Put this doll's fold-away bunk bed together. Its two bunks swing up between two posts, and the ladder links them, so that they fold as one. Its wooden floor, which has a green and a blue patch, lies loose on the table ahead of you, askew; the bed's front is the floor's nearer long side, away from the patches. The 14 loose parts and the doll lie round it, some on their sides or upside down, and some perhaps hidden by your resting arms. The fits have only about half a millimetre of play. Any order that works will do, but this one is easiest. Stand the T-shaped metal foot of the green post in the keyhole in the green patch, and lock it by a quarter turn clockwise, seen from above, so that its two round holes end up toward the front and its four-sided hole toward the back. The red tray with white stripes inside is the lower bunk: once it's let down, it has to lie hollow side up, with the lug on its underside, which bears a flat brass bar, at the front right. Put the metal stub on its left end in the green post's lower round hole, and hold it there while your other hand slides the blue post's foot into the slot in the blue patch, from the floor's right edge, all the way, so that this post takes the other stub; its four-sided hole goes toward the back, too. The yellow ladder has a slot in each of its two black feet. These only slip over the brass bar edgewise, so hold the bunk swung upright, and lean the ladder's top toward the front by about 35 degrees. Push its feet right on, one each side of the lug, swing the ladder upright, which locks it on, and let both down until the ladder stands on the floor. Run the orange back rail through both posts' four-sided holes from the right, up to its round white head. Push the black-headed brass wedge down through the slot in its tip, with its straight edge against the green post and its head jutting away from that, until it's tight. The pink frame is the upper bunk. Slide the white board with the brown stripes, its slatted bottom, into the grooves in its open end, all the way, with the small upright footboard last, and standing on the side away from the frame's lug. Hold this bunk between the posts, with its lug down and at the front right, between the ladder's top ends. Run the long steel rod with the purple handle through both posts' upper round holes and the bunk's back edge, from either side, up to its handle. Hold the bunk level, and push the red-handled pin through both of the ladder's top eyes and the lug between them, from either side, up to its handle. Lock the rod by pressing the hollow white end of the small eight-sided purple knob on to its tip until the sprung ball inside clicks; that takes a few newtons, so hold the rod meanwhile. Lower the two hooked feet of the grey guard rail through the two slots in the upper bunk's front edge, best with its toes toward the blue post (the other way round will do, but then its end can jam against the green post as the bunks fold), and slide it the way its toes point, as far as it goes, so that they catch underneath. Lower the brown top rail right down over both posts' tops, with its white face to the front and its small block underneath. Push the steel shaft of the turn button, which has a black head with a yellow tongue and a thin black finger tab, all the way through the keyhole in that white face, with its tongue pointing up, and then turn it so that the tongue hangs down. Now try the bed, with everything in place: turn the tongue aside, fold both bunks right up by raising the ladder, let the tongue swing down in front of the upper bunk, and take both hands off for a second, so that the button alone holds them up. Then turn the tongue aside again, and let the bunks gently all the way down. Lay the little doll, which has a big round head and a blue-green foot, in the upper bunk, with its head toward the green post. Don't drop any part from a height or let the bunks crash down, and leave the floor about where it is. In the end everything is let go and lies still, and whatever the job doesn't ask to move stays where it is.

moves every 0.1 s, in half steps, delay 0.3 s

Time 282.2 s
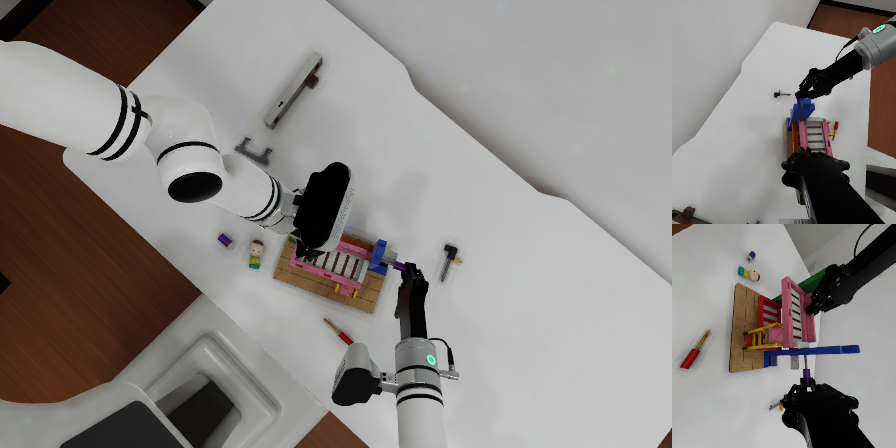C583 R529681256505564577521424562013e537596151 L498677266537592487468499405007e440554282

R491500504
R493500504
R495500503
hold
